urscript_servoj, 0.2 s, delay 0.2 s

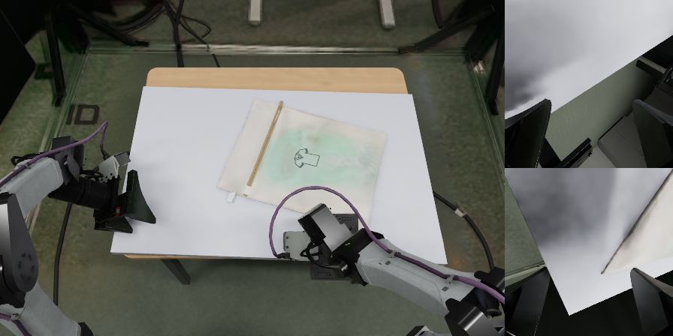R joints 37 87 36 -24 19 -54, 246 -225 41, 40 -10 -91, 92 1 40, 87. L joints 9 109 65 -52 42 10, 283 247 75, 4 -67 -74, 2 -74 67, 87. Camera 4 -4 893, 45 -1 -89, 0 -100 1
servoj([0.6457, 1.5107, 0.6299, -0.4172, 0.3262, -0.9512]) # right
rq_move(0) # right
servoj([0.1619, 1.8981, 1.1393, -0.9103, 0.7282, 0.1671]) # left
rq_move(0) # left

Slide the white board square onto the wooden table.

servoj([0.5871, 1.5077, 0.6460, -0.2770, 0.3667, -1.0388]) # right
servoj([0.1528, 1.9138, 1.0800, -0.8444, 0.6328, 0.1382]) # left
